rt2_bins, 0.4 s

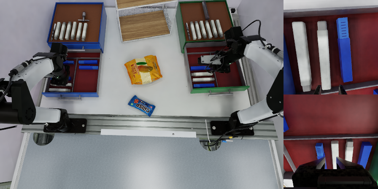R 282 -311 103, 8 27 -96, -100 1 -8, 23. L 224 437 70, 11 26 -96, 99 -8 9, 22. Camera -162 28 898, 35 1 -94, 1 -100 0

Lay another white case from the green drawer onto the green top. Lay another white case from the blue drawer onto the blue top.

0 128 128 124 128 127 133 195 127 128 124 127 128 132 196
